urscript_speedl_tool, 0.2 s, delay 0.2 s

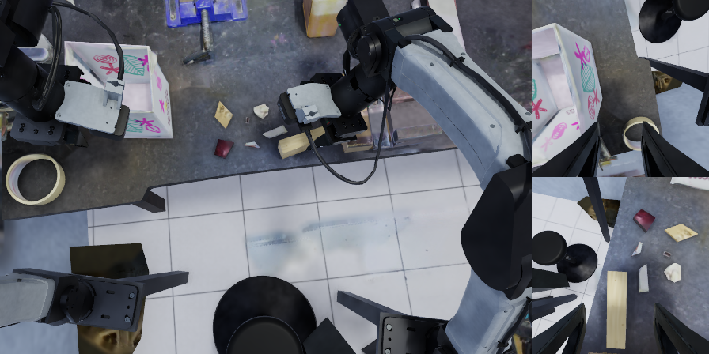R 68 615 214, -54 82 -21, -37 -1 93, 63. L -265 529 185, 8 100 -6, -12 -5 -99, 40. Camera 704, 0 98 21, 100 0 0

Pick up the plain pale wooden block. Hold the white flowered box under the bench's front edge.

speedl(in_tool([-0.018, -0.003, 0.026, 0.00, 0.00, 0.00]), a=5) # right
rq_move(94) # right
speedl(in_tool([0.004, -0.012, 0.048, -0.01, 0.02, -0.03]), a=5) # left
rq_move(152) # left
